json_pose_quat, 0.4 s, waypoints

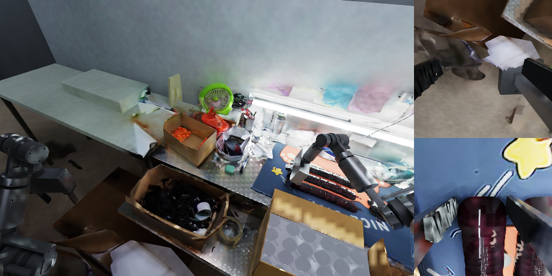R 683 -458 21, 8 16 -98, 89 -45 0, 57. L 483 526 146, 3 -2 -100, -2 -100 1, 96. Base. Camera 57 0 832, 76 -3 -65, -1 -100 3
{"right": {"position": [0.683, -0.458, 0.021], "rotation": [0.048, -0.849, -0.521, -0.074], "gripper": 0.057}, "left": {"position": [0.483, 0.526, 0.146], "rotation": [0.008, 1.000, -0.011, 0.015], "gripper": 0.096}, "base": [0.000, 0.000, 0.000]}

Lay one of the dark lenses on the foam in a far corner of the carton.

{"right": {"position": [0.684, -0.457, 0.034], "gripper": 0.052}, "left": {"position": [0.483, 0.526, 0.145]}, "base": [0.000, 0.000, -0.001]}
